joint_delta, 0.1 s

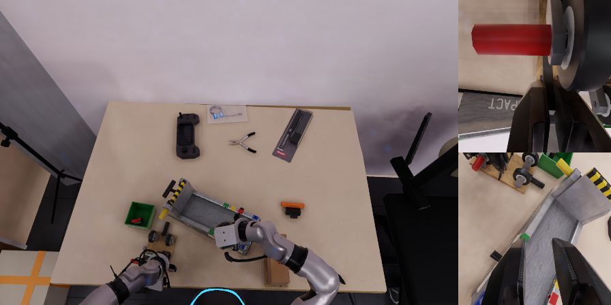R joints -100 -62 64 -14 52 33 46, 281 21 214, 13 71 -69, 91 20 37, 23. L joints -41 98 -56 -34 71 -23 -29, 236 207 43, 50 -7 -86, 15 99 0, 8. Camera 67 -24 1099, 48 3 -88, 5 -100 -1

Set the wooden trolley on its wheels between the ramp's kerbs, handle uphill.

R438550477554619630513499 L500500500500500500499492
